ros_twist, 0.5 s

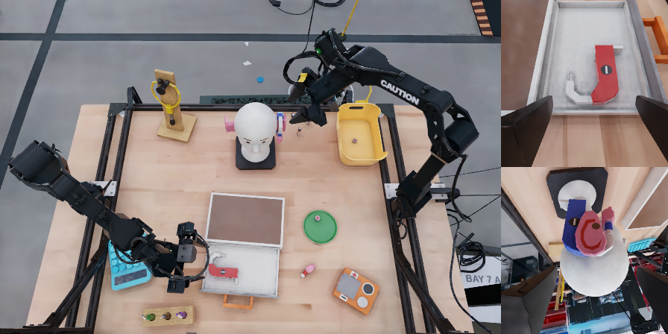R 218 -117 231, -16 71 -69, -98 -3 20, 77. L -164 129 57, -5 -70 -71, -100 7 1, 78. Camera -308 -17 1031, 40 2 -91, 1 -100 -1

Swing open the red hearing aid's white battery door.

right_twist: {linear: {x: 0.000, y: 0.000, z: -0.001}, angular: {x: 0.00, y: 0.00, z: 0.00}}
right_gripper: {position: 0.078}
left_twist: {linear: {x: 0.001, y: -0.008, z: 0.000}, angular: {x: 0.13, y: -0.03, z: 0.01}}
left_gripper: {position: 0.079}
